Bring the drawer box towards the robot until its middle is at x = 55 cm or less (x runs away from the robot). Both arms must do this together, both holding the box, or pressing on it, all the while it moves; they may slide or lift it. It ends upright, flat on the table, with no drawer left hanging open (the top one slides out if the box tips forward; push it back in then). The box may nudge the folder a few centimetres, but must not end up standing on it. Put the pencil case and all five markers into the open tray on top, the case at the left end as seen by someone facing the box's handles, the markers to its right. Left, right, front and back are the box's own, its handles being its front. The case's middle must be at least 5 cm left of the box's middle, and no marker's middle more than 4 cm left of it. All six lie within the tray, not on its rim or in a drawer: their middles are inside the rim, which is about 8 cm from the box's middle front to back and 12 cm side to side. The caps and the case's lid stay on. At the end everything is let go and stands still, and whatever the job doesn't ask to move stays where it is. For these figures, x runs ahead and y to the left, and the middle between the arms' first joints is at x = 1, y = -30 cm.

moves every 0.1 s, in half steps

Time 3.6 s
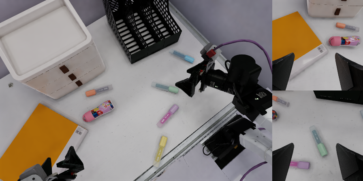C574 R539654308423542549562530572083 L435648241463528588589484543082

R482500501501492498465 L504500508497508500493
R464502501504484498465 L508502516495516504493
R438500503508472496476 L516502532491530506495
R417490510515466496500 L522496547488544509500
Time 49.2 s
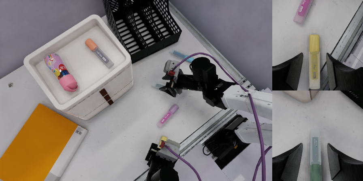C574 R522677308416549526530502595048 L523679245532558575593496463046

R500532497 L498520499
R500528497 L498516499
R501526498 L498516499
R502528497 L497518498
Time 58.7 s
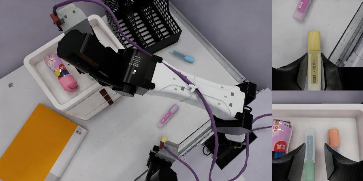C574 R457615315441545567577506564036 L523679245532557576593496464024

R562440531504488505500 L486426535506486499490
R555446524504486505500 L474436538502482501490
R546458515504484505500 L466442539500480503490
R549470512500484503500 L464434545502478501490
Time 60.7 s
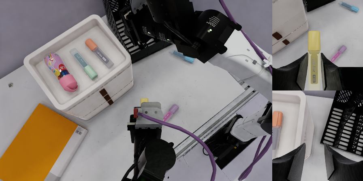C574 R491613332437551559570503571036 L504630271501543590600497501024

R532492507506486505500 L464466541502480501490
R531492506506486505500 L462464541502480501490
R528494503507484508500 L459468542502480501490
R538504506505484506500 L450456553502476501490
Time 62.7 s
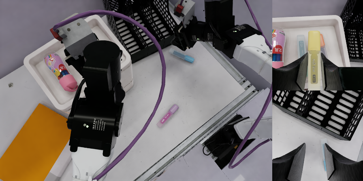C574 R534652346436561546559501581036 L464607310453532582585491552024

R539554502508478506500 L472538531497484498490
R534558501508478506500 L477536528497486498490
R528562499506478505500 L478536526497488498490
R524558495506480505500 L480538520497490498490
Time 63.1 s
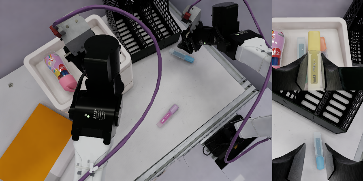C574 R542662348435562544556499583036 L462610313450533580582491556024

R518548496506480505500 L481536518497490498490
R510538493507482508500 L482534517498490499490
R505532494507484508500 L484536518498490499490
R502530491505484506500 L487538518498492499490
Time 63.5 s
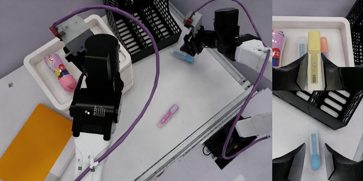C574 R545667348434562543554498584036 L461611313448533579581490558024

R497528490504486508500 L488542519496492499490
R497524490502486507500 L490540517496494499490
R497522488502488507500 L490538517497494500490
R495522486502488507500 L489530514
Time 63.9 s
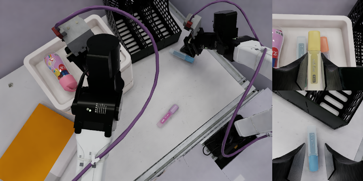C574 R546671349433561542552497585036 L460613314447534578580491559024

R494522485501490508500 L490524513
R494522485501490508500 L490524513
R492522487500490507500 L490524513
R492516487500490507500 L490524513
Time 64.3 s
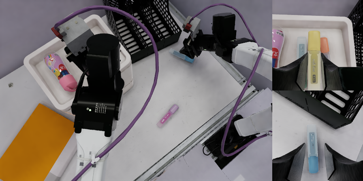C574 R546674349433561542551497586036 L460613314447534577580491559024

R492510487501490508500 L494524511
R492506487501490508500 L497520508
R494504485501490508500 L500508503
R494504485500492507500
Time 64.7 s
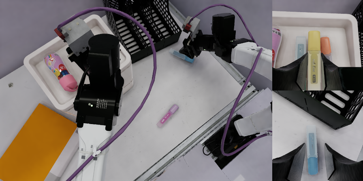C574 R546674349433561542551497586036 L459617316445535576579492561024

R495506484500492507500 L501492498
R494504485499492504500 L501492498
R494500491499494504500 L501494498
R495496496 L501494498
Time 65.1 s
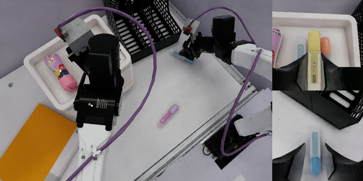C574 R545675347430559540548499588036 L459617316445535576579491561024

R498496499 L500494497
L500494497
L501494498
L500494497
L501494498
L501494498
L501496498
L501494498
L501494498
L501496498
L501496498
L500496497
L501496498
L501496498
L501496498
L501496498
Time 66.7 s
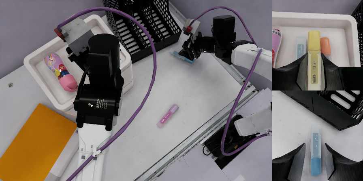C574 R545675347429559539548499588036 L459617316445535576579491561024

R502512501501500498511 L500496497500500500514
R502522501501498498511 L500496497500500500513
R502530501500498500508 L501484498503500502512
R500536503 L500474497506500505500
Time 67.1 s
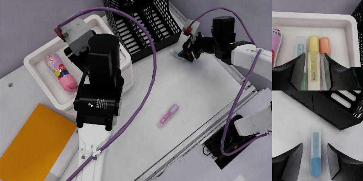C574 R545676347429559539548499588046 L459617316445535576579491561037

R500536503 L500458497510498507500
R498532503 L497442498514498511500
R496522505 L497444498514498508500
R496518505 L500436497517498510500
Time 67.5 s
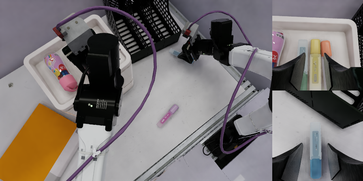C574 R545680347430560539548499588046 L458615316443532576578492562037

R498516503 L502434497518500509500
R496516502 L504434495517500510500
R497518500 L505442496516500509500
R497518500 L504454495511500508500
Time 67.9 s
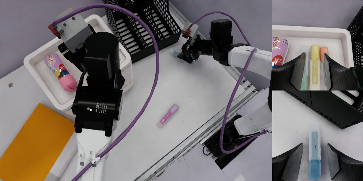C574 R545681347429559539548499588046 L458607316441524577578491562037

R497522500 L504470498508500506500
R497524500 L506482499504502505500
R497526500 L506486499
R498528499 L507486498
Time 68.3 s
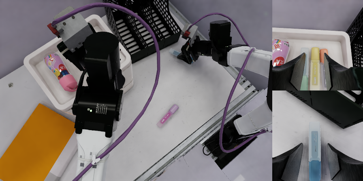C574 R545683347429559539548499588046 L457606316441522578578491562037

R497522500 L507488498
R497516500 L507488498
R497512500 L506488499
R497510500 L504492498
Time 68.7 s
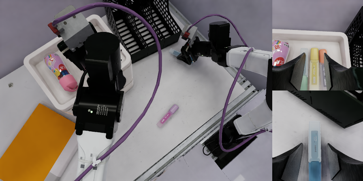C574 R545684347429559539548499588046 L458604316441520578579491561037

R497510500
R497510500
R498510499 L500506500
R497508498 L500506500
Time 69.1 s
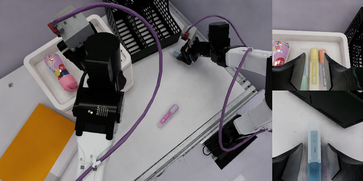C574 R545685347429559539548499588046 L458604316441520578579491561037

R497502498 L500504500
hold
hold
hold
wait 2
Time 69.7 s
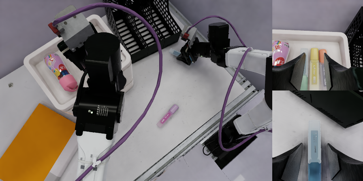C574 R545685347429559539547499588046 L458604316441520578579491561037

R498498499500498500460 L518502493497508500512
R498498499500498500460 L538502486496516499512
R498500499500498500466 L562504477493526502509
R498500499500498500477 L582496474496536502500
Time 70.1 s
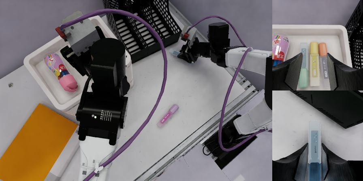C574 R545685347429559539547498588024 L463606312445523580582495557048

R500500500500500500477 L590496470496540502500
R500500500500500500477 L592496471497542500500
R500478500 L590502473497544500500
R498458499 L590512473496544502500
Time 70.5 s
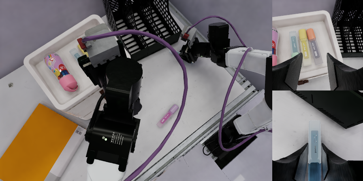C574 R545685347429559538546498589024 L474606306458525587590497544048

R493428492 L584518475496542502500
R488402486502504501490 L580518477498540503500
R486396489504504501490 L566514485499534502500
R479398482502508501490 L562514487499532502500
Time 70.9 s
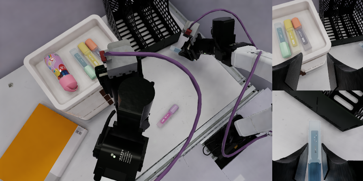C574 R544675345428558539546498589024 L484609300474528592596499528048

R478410476498510499490 L558516489500532500500
R478414469494514498490 L561522486499532502500
R487432480497514498490 L547516490500526500500
R482428487498516499490 L548516493500526500500
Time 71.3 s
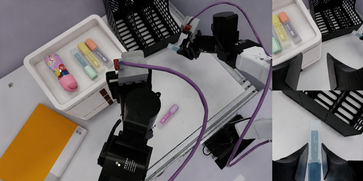C574 R539663341427557539546498589024 L491612297485530594599501516048

R477428490498518499490 L548520493500526500500
R464418488497518500490 L553530490498530499500
R474426495500516500490 L545524494498524499500
R473422500502518501490 L546526495500526500500
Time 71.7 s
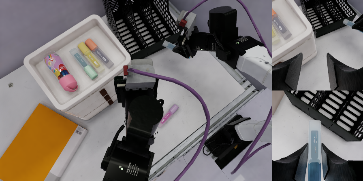C574 R533653338428557540548498588024 L497617294495532595600502505048

R471426498500520500490 L545528496501526498500
R460418497500520500490 L549536492500530500500
R467428498502518501490 L542526497501524498500
R469426502503520502490 L545524496501526498500
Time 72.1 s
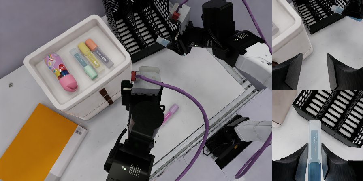C574 R525644337429557542550499587024 L501623292503534594600503496048

R470428500502524501490 L546524495501526498500
R458416499503524502490 L549534492501528498500
R466428502505520504490 L541526496501524498500
R468436506503522502490 L542528494501524498500
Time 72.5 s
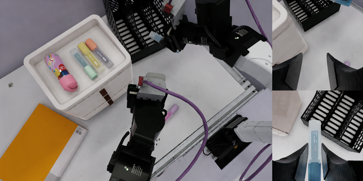C574 R517634335429554545553498585024 L505628290511535593599503487048

R468446506500524500490 L542528494501526498500
R455436504502526501490 L547536490501528498500
R462446504502520501490 L540528493501524498500
R465446504502524504490 L542528494502526497500
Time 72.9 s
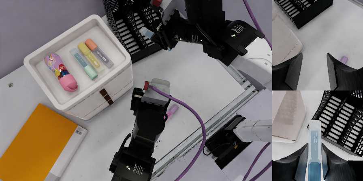C574 R509625333430553548556498583024 L509634288519537591598503478048

R465448506500526503490 L542528494502526497500
R452438504502528504490 L546538489500528497500
R463448502503522502490 L539528492501524498500
R463452502503524502490 L543532490501526498500
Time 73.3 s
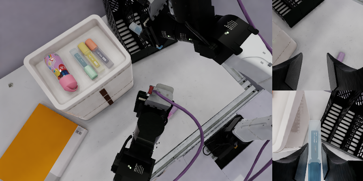C574 R501618332431552551559499581024 L513639286527538588595503470048

R463454502503526502490 L546540489501530498500
R461456506503526502490 L544544488500528497500
R448456496504526505490 L550556483500532497500
R449460494504528505490 L556566482498536499500
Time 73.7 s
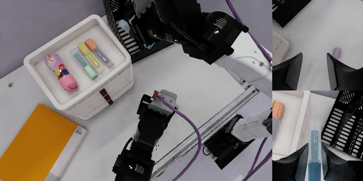C574 R493613330433551554562498578024 L516644284534538586592503462048

R442470494502530504490 L561580476497540498500
R434480491502528504490 L564588475496542499500
R442496494502530501490 L560594477496540499500
R450504497502530501490 L557594478494538501500
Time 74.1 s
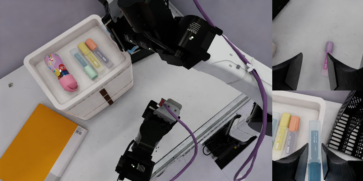C574 R479612325436551558567499574024 L523655279548540578585502447048

R462508504502530501490 L550584480496534499500
R470508507502528501490 L543572482497530498500
R480506513502526501490 L538564486497526498500
R486504515503524502490 L531560488497524498500
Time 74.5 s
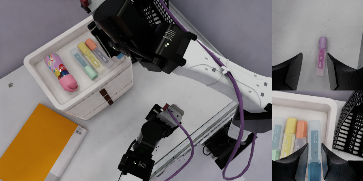C574 R472616324440553561571499571024 L527662277555541573579502439048

R494504515504522501490 L527556490497520498500
R496502515504522501490 L524554491497518498500
R498498516503520502490 L520552493496516499500
R501498516503518502490 L518550493496514499500
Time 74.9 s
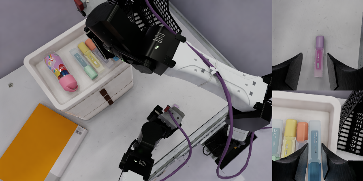C574 R470620325444554562574498568024 L529666276559540570576502435048

R505498516503518502490 L515550494496512499500
R505498516503518502490 L515550494496510499500
R505500516506516502490 L514552495496510499500
R505504514506516502490 L512552497494508498500
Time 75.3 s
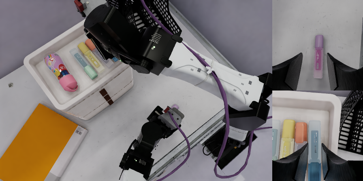C574 R470621325446555563575498566024 L529668276560539570575502434048

R505498514506514502490 L512546494493508500500
R505496514505514504490 L512540494493508500500
R503490512506512505490 L510534493493508500500
R503490512506512505490 L510534493494508498500
R503490512506512505490 L510534493494508498500
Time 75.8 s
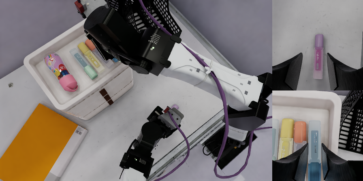C574 R470622325447556563575498566024 L529670276560539569575502434048

R503490512506512505490 L510534493493508500500
R503490512506512505490 L509532494493508500500
R503490510505508504490 L506522495494506501500
R501492506503506502490 L504506498
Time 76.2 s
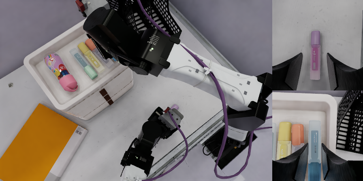C574 R470622327449554567578497562024 L530675275563542566573500431048

R500494503 L502496501
R500496500 L500494503
R498496499 L499494504
R498496499 L498494503
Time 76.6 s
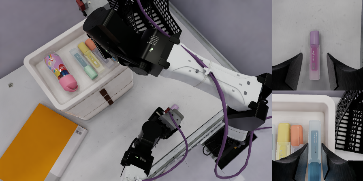C574 R470622327450553568579497561024 L531675274563542565572500431048

L498494503
L499494504
L500494503
L500496503
L500494503
L500494503
L500496503
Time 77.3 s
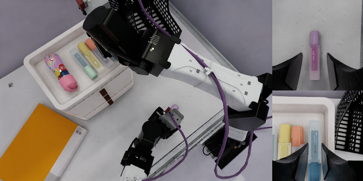C574 R470621327449552568579498561024 L531674275563542565572500431048

R501506498 L500496503
R501506498
R501506498
R501506498
R501506498
R501504498498498499514 L499510502
R501504498498498499513 L499522502501498498500
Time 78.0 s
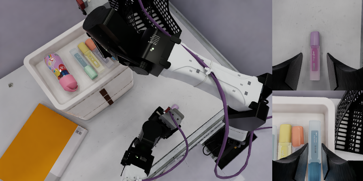C574 R470621327449552568579498561030 L531674275563542565572500431048

R501494498500498500512 L499530502
R503482500 L500538500
R503464500503500502500 L497544498
R502450501 L495542494
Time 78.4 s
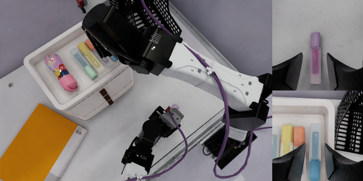C574 R470619327448552568579498561036 L531676276563540566572501431048

R502460501 L494536491
R504470501504500498500 L494534491
R507484500 L494532491
R507486500502500494500 L494534491
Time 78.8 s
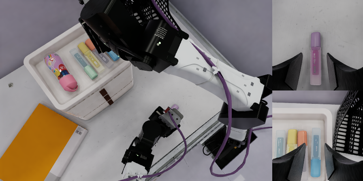C574 R470612327447549569579500561036 L531677276564539566572501431048

R506482499 L496534489
R507484500 L494534488
R507492500 L494538488
R506500499 L494542488496496502500
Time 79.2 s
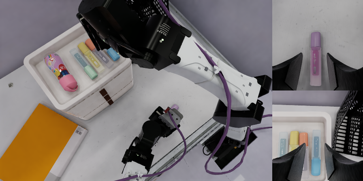C574 R470608327446549569579500562036 L531678276564539566572501431048

R507506500 L494546488496498502500
R504506501 L494546488494498501500
R504504501 L492540491496496502500
L493532490
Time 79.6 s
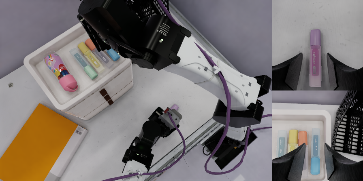C574 R470609327447550569579499562036 L531681276563540566572501431048

L493528490
L491526488
L491528488
L491528488
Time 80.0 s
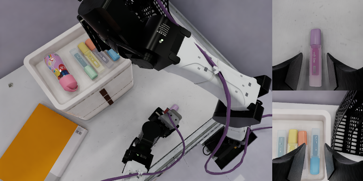C574 R470609327447550569579498562036 L531682276563540567572501431048

L493524492
L496516495
L498504499
hold
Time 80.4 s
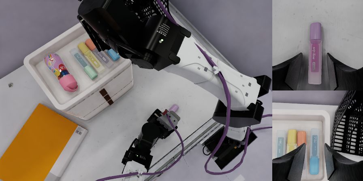C574 R470609327448549569579497562036 L530684275562541567573501432048

hold
hold
hold
hold
R517498500 L501498498498500499460
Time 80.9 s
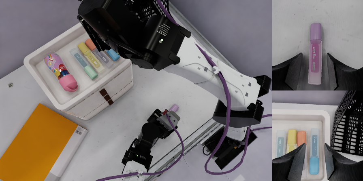C574 R470609327448549569579497561036 L530684275562541567573501432048

R536496499500498503500 L503498500498500499460
R563490500 L503498500500500500463
R580456497505494514500 L504498498500502500477
R586426502509494524500 L503498500500502500477
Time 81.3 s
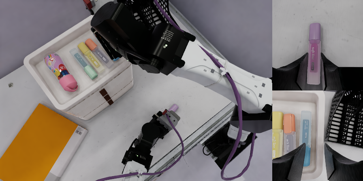C574 R480617325452557567578493562036 L530684275562541567573500432024

R584424505511492528500 L501498498500502500477
R577444500511490526500 L501476498
R571464498509488522500 L501456498500500500490
R564474495508488519500 L496426502502494501490
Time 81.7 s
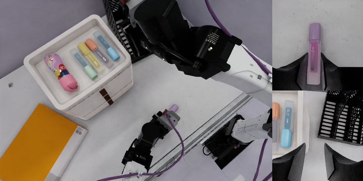C574 R495614325448552568578496563036 L530684274562542566573500432024

R558474496508490519500 L491400508503490500490
R544468495508490519500 L490392517507488498490
R538468496508490519500 L484386528510484497490
R538472496510490517500 L477392528508478499490
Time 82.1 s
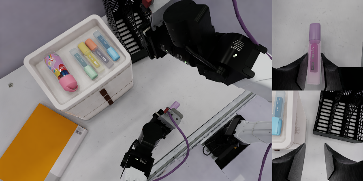C574 R505614324445550567576497564036 L529671276559541570576501435024

R544480495508492516500 L468396526504474501490
R530476497508492516500 L472414521504480501490
R528474496508492516500 L469408522507478500490
R530476497510492517500 L463406522507476500490
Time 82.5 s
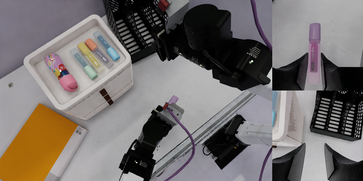C574 R512615323443547567576498565036 L526661278552540575582503443024

R542486494509492514500 L458396526507472500490
R531480496509494514500 L466406522508478499490
R529476494511492516500 L463398522510476497490
R528478493511492516500 L456402519510474497490
